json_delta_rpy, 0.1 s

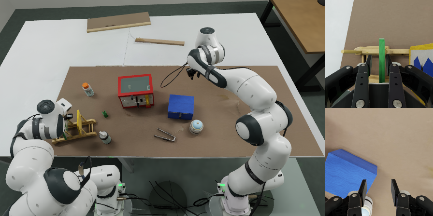R 614 -157 248, 3 1 -100, 35 -94 0, 43. L 365 668 154, 30 31 -90, 21 -94 -26, 30. Camera -143 49 1130, 51 0 -86, 0 -100 -1

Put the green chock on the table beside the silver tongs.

{"right": {"grip": 0.50}, "left": {"position": {"x": -2.9, "y": -2.7, "z": 7.1}}}
